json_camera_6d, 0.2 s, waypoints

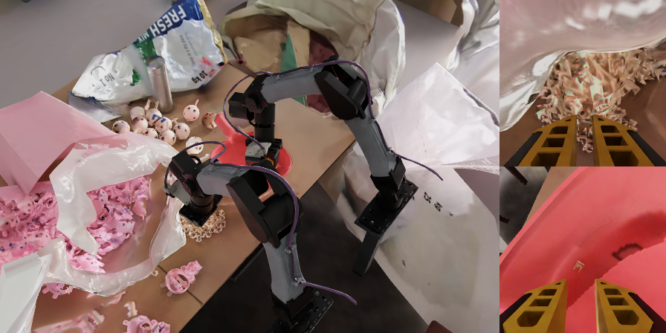R 39 8 1360, -1 93 37, -96 -11 24, 22. L -134 134 1282, -13 46 88, 57 -69 45, 10. Camera 1137, 0 -60 -80
{"right": {"position": [0.039, 0.008, 1.360], "rotation": [-0.263, 0.359, -0.896, -0.965, -0.106, 0.240], "gripper": 0.022}, "left": {"position": [-0.134, 0.134, 1.282], "rotation": [-0.812, -0.559, 0.170, 0.568, -0.690, 0.447], "gripper": 0.010}}

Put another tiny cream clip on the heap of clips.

{"right": {"position": [0.040, 0.023, 1.368], "rotation": [-0.308, 0.351, -0.884, -0.951, -0.127, 0.281], "gripper": 0.022}, "left": {"position": [-0.133, 0.135, 1.282], "rotation": [-0.815, -0.553, 0.173, 0.565, -0.691, 0.451], "gripper": 0.022}}
